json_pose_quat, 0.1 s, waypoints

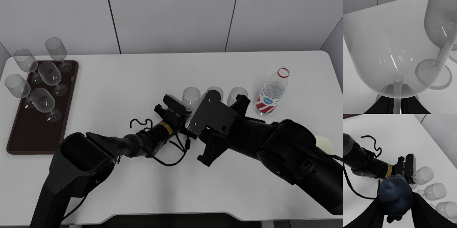R 262 -61 328, 54 42 -73, 79 -56 26, 27. L 448 -51 27, 69 -56 -46, -63 -78 0, 7. Camera -4 1 866, 47 0 -88, 0 -100 0
{"right": {"position": [0.262, -0.061, 0.328], "rotation": [0.051, -0.802, -0.468, -0.367], "gripper": 0.027}, "left": {"position": [0.448, -0.051, 0.027], "rotation": [0.171, 0.805, -0.285, 0.491], "gripper": 0.007}}

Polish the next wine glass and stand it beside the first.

{"right": {"rotation": [0.050, -0.804, -0.467, -0.365], "gripper": 0.000}, "left": {"rotation": [0.172, 0.805, -0.284, 0.491], "gripper": 0.000}}
